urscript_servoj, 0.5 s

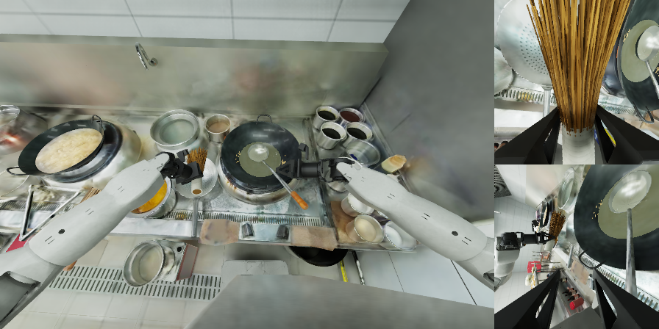R joints -19 -56 44 114 -113 -36 -13, 486 -83 289, 29 80 -52, 24 -59 -77, 53. L joints 13 60 -33 -110 128 36 -58, 501 291 206, 26 -21 -94, 25 -93 27, 48. Torso joints -126. Base. Camera 160 61 846, 54 0 -84, 0 -100 0
servoj([-0.3371, -0.9787, 0.7635, 1.9934, -1.9726, -0.6209, -0.2259]) # right
rq_move(105) # right
servoj([0.2227, 1.0496, -0.5758, -1.9138, 2.2369, 0.6286, -1.0183]) # left
rq_move(120) # left
set_torso([-0.126])
set_base([0.000, 0.000, 0.0000])

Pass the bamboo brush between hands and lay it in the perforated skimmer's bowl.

servoj([-0.4512, -0.9394, 0.8696, 1.9582, -1.9357, -0.6662, -0.3413]) # right
rq_move(107) # right
servoj([0.3534, 1.0633, -0.7722, -1.7914, 2.1990, 0.6907, -1.0122]) # left
rq_move(243) # left
set_base([0.000, 0.000, 0.0014])
